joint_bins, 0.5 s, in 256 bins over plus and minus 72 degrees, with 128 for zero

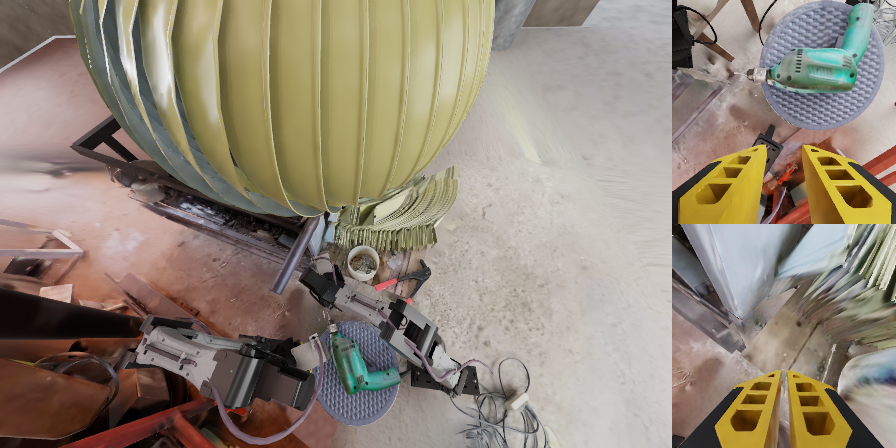R joints 63 128 90 -22 38 29, 318 106 35, 72 8 -69, 32 -92 23, 4. L joints -97 61 71 -85 -11 -37, 8 123 214, 16 -27 -95, -85 -52 1, 30. Camera 53 5 887, 48 11 -87, 12 -99 -6

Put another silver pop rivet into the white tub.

110 109 146 76 81 106 0 128 128 128 128 128 128 82
